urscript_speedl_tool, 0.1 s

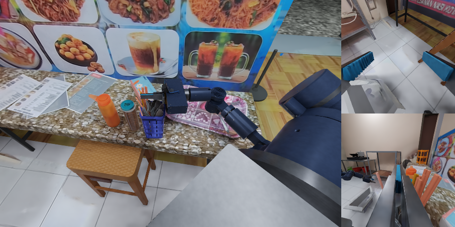R -107 441 461, -99 -7 -11, -11 1 99, 0. L -652 840 11, -51 66 55, 75 3 66, 91. Base. Head -42 50. Camera 682, 0 76 65, 100 1 0

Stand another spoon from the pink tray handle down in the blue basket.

speedl(in_tool([-0.038, 0.001, -0.002, 0.00, 0.00, 0.00]), a=5) # right
rq_move(255) # right
speedl(in_tool([0.000, 0.000, 0.000, 0.00, 0.00, 0.00]), a=5) # left
rq_move(1) # left
set_base([0.000, 0.000, 0.00])
set_head([0.00, 0.00])
